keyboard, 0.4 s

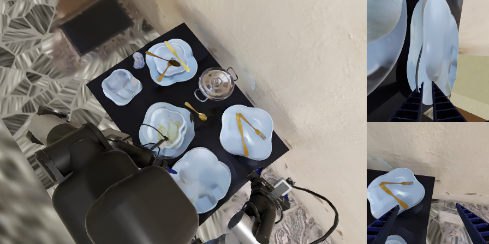R 338 880 9, 54 59 61, 73 4 -68, 103. L -40 1061 38, 77 58 -26, 48 -80 -35, 17. Camera 1098, 0 97 25, 100 0 0

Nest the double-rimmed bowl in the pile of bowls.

L> a37 r20 w16 q1
